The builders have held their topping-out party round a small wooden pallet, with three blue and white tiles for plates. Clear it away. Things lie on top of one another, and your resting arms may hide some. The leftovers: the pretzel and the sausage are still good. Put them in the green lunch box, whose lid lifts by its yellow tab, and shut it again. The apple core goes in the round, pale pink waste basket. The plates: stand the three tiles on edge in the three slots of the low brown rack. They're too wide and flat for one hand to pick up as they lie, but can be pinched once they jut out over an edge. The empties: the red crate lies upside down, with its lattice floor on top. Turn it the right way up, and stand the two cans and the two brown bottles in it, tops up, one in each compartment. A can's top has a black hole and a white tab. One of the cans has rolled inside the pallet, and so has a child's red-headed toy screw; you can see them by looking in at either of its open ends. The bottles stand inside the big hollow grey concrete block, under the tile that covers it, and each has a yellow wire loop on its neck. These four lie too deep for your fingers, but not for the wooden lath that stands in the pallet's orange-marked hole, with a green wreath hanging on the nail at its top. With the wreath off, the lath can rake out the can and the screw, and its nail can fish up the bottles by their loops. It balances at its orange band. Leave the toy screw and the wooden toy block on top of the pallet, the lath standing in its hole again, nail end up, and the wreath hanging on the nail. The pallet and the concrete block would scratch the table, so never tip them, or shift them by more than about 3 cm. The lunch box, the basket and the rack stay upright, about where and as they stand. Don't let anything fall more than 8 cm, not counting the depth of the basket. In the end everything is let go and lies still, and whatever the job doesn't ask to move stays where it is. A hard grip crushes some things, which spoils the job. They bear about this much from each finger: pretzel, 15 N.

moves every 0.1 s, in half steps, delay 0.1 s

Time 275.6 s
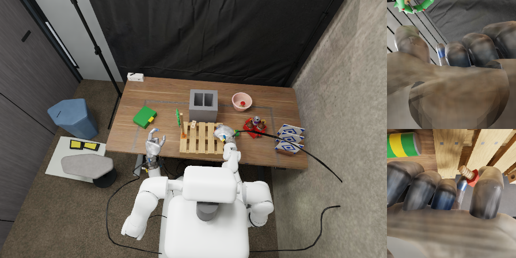C561 R536811416455585528442496418024e577789282 L453769390570468564430484569041e430776265

R438498509501488488490
R460500504502492492490
R484516499
R496526498
R498530498
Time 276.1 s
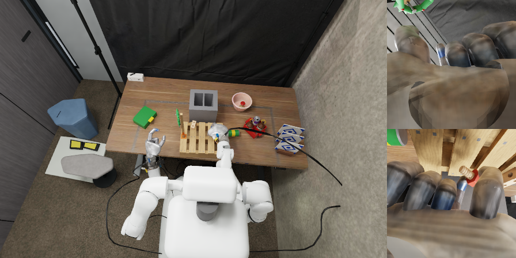C561 R529812418457586527446500416024e576790286 L453770390570468564430484569041e430776265

R500526496
R502522496
R502520498
R502520498
R500518496
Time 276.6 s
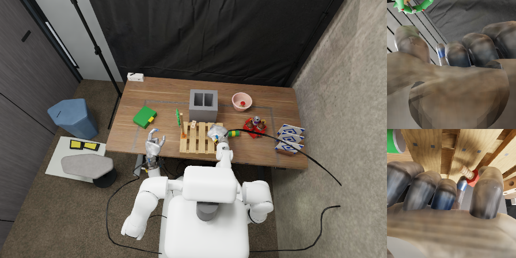C561 R529817418457586527446500416024e576789285 L453770390570468564430484569041e430776265

R500516496
R500510498
R500506498
hold
hold
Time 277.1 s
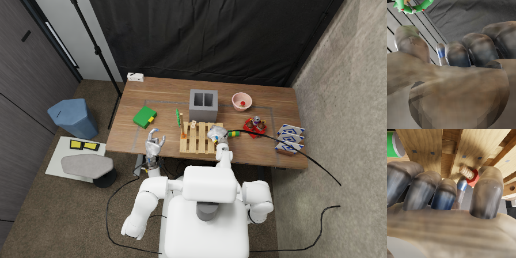C561 R529819417458587527446500416025e576789285 L453770390570468564430484569041e430776265

R500502498500500500523
R500502498500500500523
R500502498500500500517
hold
hold
hold
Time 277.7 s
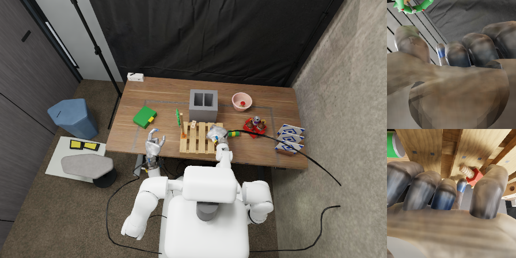C561 R529819417458586527446500416042e576789285 L453770390570468564430484569041e430776265

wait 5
R500476500500500500535
R500454500500500500535
R514434499494496500515
R530432495488492501500
R559456509494482490500
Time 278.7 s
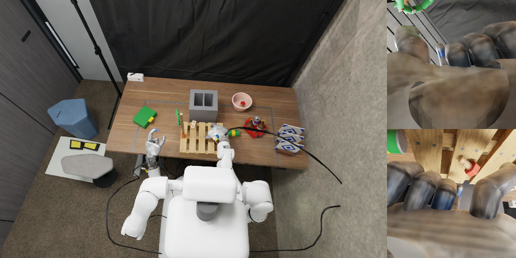C561 R532810415457588518451493413076e582789288 L453770390570468564430484569041e430776265

R569490521497474482500
R561504519499484484500
R561506521499484484500
R561514519499474482500
R559508519501486484500
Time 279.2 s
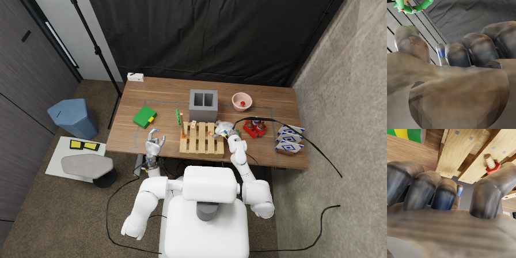C561 R545812418466594508469497405077e597784295 L453770390570468564430484569041e430776265

R561508521501486484500
R559516517499474480500
R559510519499484484500
R557508521499486486500
R559518519499478482500
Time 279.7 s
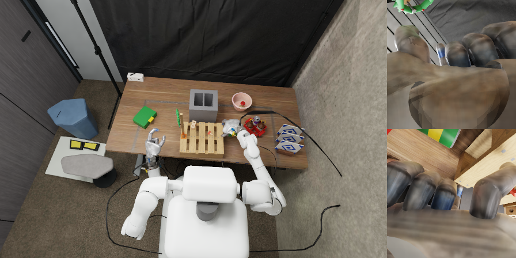C561 R555815421476597502484498401077e608778299 L453770390570468564430484569041e430776265

R565516521501484482500
R563518521501488484500
R563524519499486484500
R569526519499488484500
R549514516502492490500
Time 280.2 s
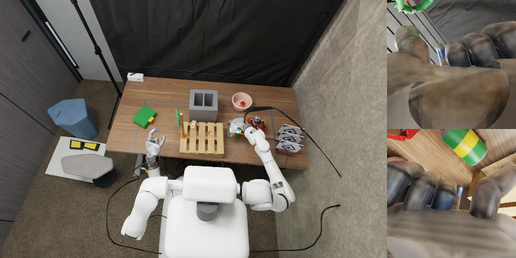C561 R571822425491600499498499400077e617772304 L453770390570468564430484569041e430776265

R537514512500494492500
R535514510500494492500
R535514510500496492500
R528512509500498494500
R522510507502498496500
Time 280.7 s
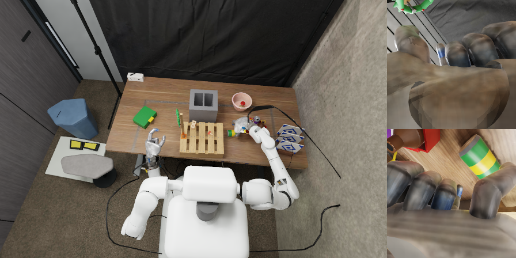C561 R579825427496600499503499400077e620768307 L453770390570468564430484569041e430776265

R518506507502498496500
R516506505
R514506505500498496500
R516506505e510488508
R516504505500498496500
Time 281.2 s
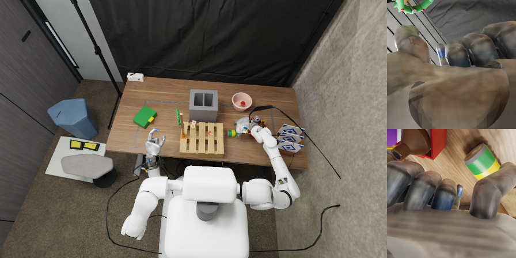C561 R583827428499600499504499400077e621767308 L453770390570468564430484569041e430776265

R512502503
R502500502
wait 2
R502498504
R502498504
hold
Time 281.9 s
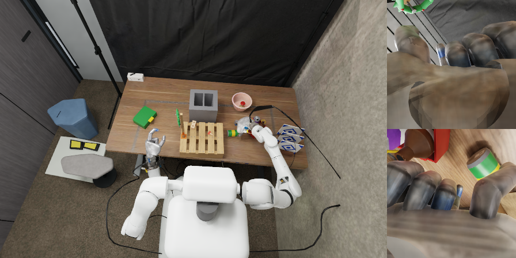C561 R584827428500600499505499400077e622766309 L453770390570468564430484569041e430776265

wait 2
R500516500
R500530500500498500500
R498524498
R498522498
R498522502
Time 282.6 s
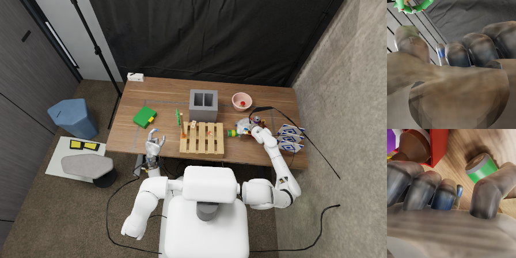C561 R584832429500600500506500400077e621766309 L453770390570468564430484569041e430776265

R498526498
R498520498
R498516500500498500500
R496516500
R498516500
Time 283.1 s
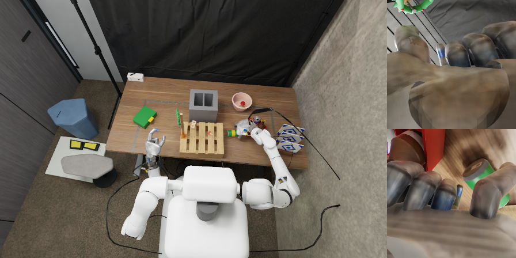C561 R584837429500600499507499400077e620767309 L453770390570468564430484569041e430776265

R498516498
R498510500
R496504500
hold
hold
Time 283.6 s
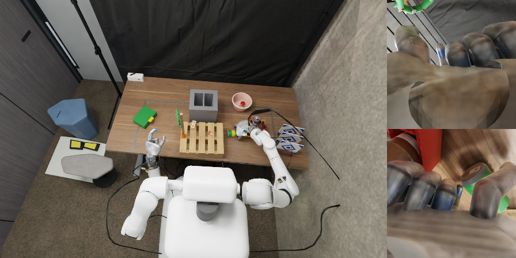C561 R584839428500600499507499400077e620767310 L453770390570468564430484569041e430776265

hold
R498500500500500500460
R498500500500500500460
R498500500500500500460
R500500500500500500460
R500500500500500500460
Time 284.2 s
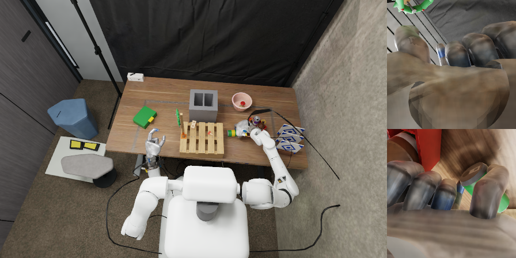C561 R584839429500600499507499400046e620767310 L453770390570468564430484569041e430776265

R500500500500500500460
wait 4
R500482500
R500462500
R504450504510490490490
R508452504519482477490
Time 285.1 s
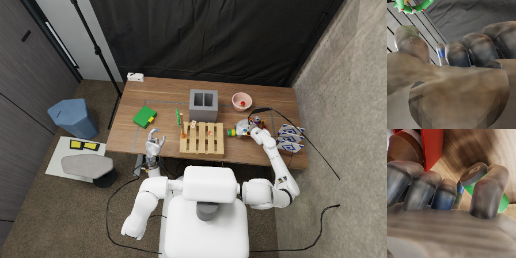C561 R585832429506600504511503401046e622766308 L453770390570468564430484569041e430776265

R504466500521480475490
R500476498519480475490
R502482498519480475490
R502482498519478477490
R506484496519478477490
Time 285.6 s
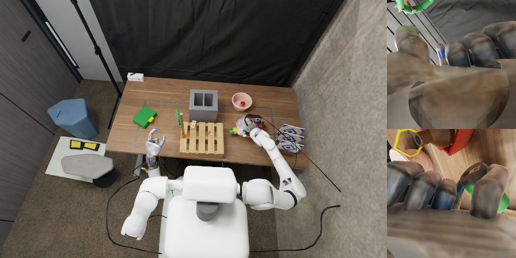C561 R586826430524594523529516405046e626761305 L453770390570468564430484569041e430776265

R510484496519480475490
R514484493519480475490
R518482491519480475490
R528480491519480477490
R530478491521480477490
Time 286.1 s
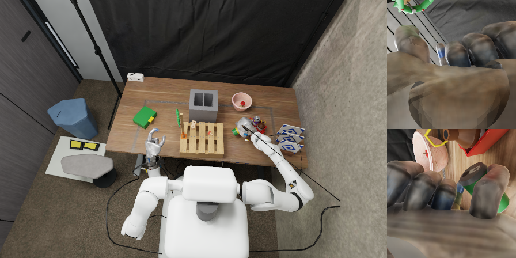C561 R591820430538581545550523416046e631754300 L453770390570468564430484569041e430776265

R536478492521482475490
R534480490519482477490
R534480490519480477490
R536480490521480477490
R540482490521482475490e505486472
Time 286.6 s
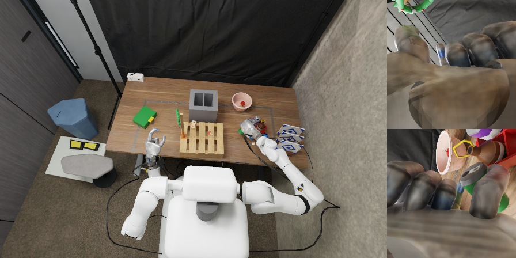C561 R600813429544557569571525434046e635746294 L453770390570468564430484569041e430776265

R540484490519482475490e501496470
R540482492519484477490
R544478494521484477490
R540482494521482477490
R540488494519482477490e493514480
